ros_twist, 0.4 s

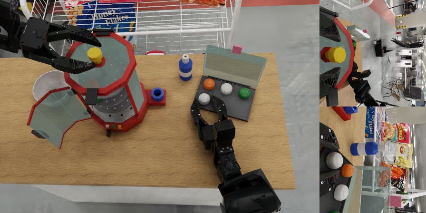R 566 -270 21, 96 18 -22, 18 -98 -1, 46. L 564 1 282, -11 -92 -37, -99 12 0, 56. Camera 151 -204 851, 43 8 -90, 1 -100 -9

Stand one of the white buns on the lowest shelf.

right_twist: {linear: {x: 0.000, y: 0.001, z: -0.002}, angular: {x: -0.01, y: 0.01, z: -0.01}}
right_gripper: {position: 0.027}
left_twist: {linear: {x: 0.000, y: 0.000, z: 0.000}, angular: {x: 0.00, y: 0.00, z: 0.00}}
left_gripper: {position: 0.056}
